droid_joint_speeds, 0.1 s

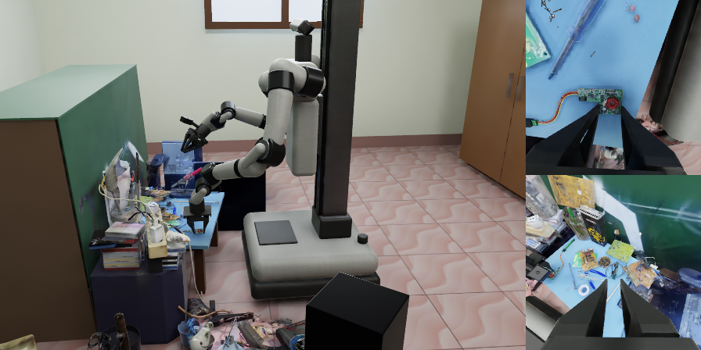R joints 28 34 21 -144 16 55 -32, 479 -244 240, 71 33 -62, 42 -91 0, 19. L joints -16 27 -54 -88 -35 39 -57, 426 71 16, -2 -14 -99, -100 1 2, 34. Torso joints 249. Base. Camera 376 1708 830, -11 -93 -34, -99 12 0

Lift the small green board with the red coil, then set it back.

[0.00, 0.00, 0.00, 0.00, 0.00, 0.00, 0.00, 0.78, 0.01, -0.01, 0.02, 0.00, -0.01, -0.01, 0.04, 1.00, 0.000, 0.000, 0.000, 0.00]
